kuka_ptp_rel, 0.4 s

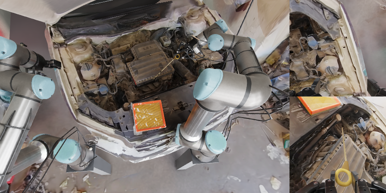R joints 70 -83 97 -95 -52 2, 569 -273 270, 9 63 -77, 38 69 61, 34. L joints 73 -125 112 -104 -81 -17, 380 456 416, 48 2 -88, -4 100 0, 87. Camera -192 -3 1046, 51 -3 -86, -6 -100 0

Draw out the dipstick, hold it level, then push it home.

R: PTP_REL {A1 -11.52, A2 2.54, A3 4.07, A4 12.89, A5 -4.19, A6 -5.44}
R: GRIP(0.3)
